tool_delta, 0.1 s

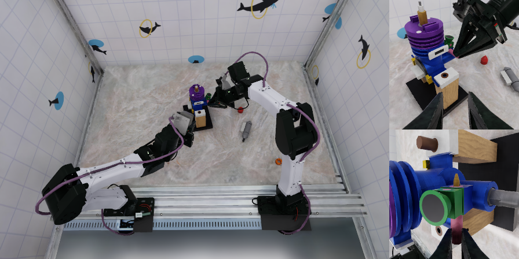R 34 799 574, -72 68 11, 69 71 12, 9. L -47 743 451, 46 29 84, 88 0 -48, 23. Camera 945, -4 87 49, 100 4 0

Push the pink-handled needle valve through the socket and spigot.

R501500500500500500492 L500500500500500500499
